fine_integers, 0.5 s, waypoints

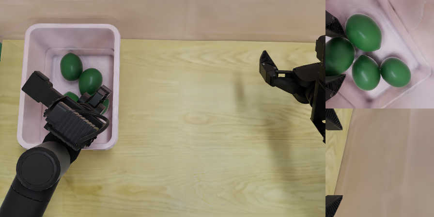R 477 -228 190, 79 12 -60, 16 -99 1, 108. L 402 204 35, 36 -3 -93, 71 -64 29, 69. Camera 178 50 971, 22 -1 -98, -4 -100 0
47687,-22846,18983,-27515,-2300,-13667,10796,40156,20375,3488,26480,12346,4774,6890

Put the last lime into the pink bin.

47687,-22846,18983,-27515,-2300,-13667,10464,40244,20260,3474,26497,12309,4767,4178
